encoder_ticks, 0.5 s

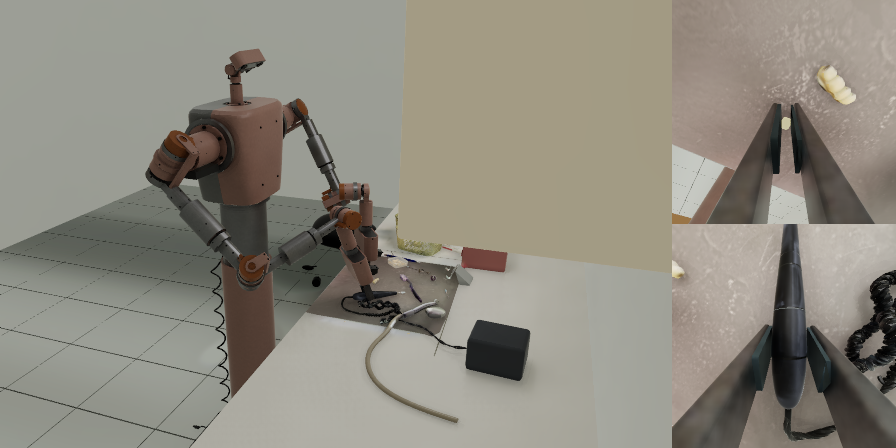R joints 142 -83 -140 -83 40 92 15, 470 -83 20, 27 20 -94, 60 -80 0, 28. L joints -121 -100 153 -86 -24 108 -103, 417 63 19, 1 1 -100, 56 -83 0, 7. Camera 941 -1680 859, -32 88 -34, 94 34 0
3665,1109,451,1103,2499,3097,2216,28,673,910,3793,1069,1780,3272,871,7

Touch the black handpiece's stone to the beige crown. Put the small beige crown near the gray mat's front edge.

3666,1109,454,1101,2499,3100,2216,48,673,911,3792,1068,1779,3273,870,26
